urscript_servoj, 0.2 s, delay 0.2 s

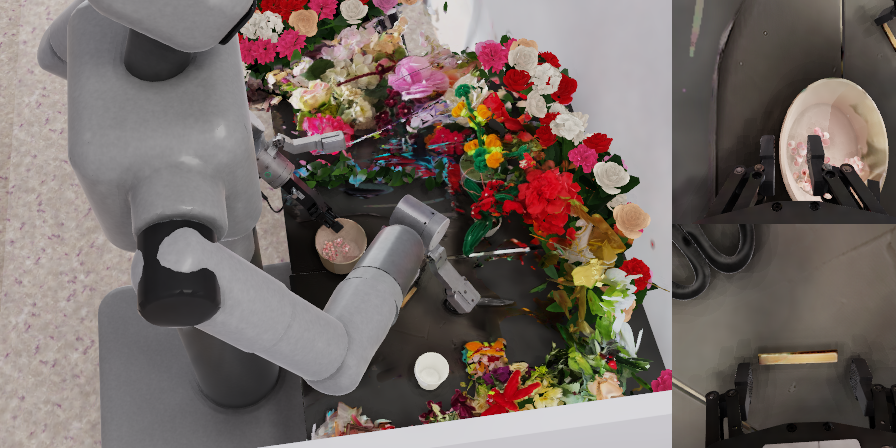R joints 33 4 -75 -59 130 -11 -69, 325 5 22, 0 0 -100, -71 -71 0, 63. L joints 40 17 8 -91 -37 11 -15, 217 160 38, 63 -41 -66, 1 -85 53, 20. Camera 106 -642 1410, 7 50 -86, 99 -14 0
servoj([0.5735, 0.0654, -1.3102, -1.0237, 2.2715, -0.1942, -1.2016]) # right
rq_move(23) # right
servoj([0.7012, 0.2882, 0.1426, -1.5885, -0.6525, 0.1947, -0.2590]) # left
rq_move(181) # left

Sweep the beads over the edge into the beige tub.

servoj([0.6007, 0.1307, -1.2948, -1.2051, 2.2748, -0.2505, -1.3173]) # right
rq_move(20) # right
servoj([0.8443, 0.3298, 0.0839, -1.7987, -0.6887, 0.2565, -0.2216]) # left
rq_move(178) # left
